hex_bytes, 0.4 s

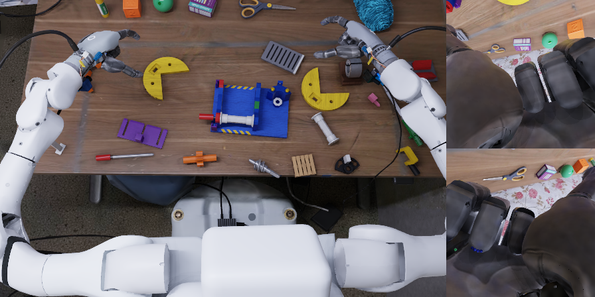R 279 1023 621, -70 71 11, -28 -13 -95, 96, tips -70 -116 230, -72 -229 228, -25 -142 130, -7 -150 124, 12 -154 121. L -240 1011 565, 41 91 7, -16 -1 99, 95, tips -65 113 226, -70 226 224, -20 146 129, -1 148 123, 18 153 118. Camera 1279, 0 96 29, 100 0 0

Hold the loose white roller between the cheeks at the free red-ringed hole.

87A8C47357FCB2969000080080080080080080080080080080080080080080080090A76773884BB6C8DF000800800800800800800800800800800800800800800800
